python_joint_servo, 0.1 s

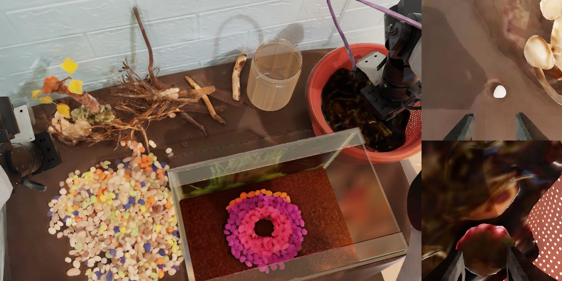R joints -20 131 112 -70 14 -35, 412 -420 78, -5 -25 -97, 26 -94 23, 27. L joints 5 118 80 -25 -1 -4, 483 273 47, 45 5 -89, 16 -99 2, 26. Camera 150 0 754, 37 -8 -92, -22 -98 0
right.servo_j([-0.342, 2.284, 1.961, -1.214, 0.252, -0.603])
right.gripper.move(0.027)
left.servo_j([0.079, 2.065, 1.401, -0.435, -0.014, -0.076])
left.gripper.move(0.026)

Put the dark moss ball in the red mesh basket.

right.servo_j([-0.352, 2.292, 1.970, -1.228, 0.237, -0.601])
right.gripper.move(0.025)
left.servo_j([0.076, 2.072, 1.410, -0.432, -0.020, -0.082])
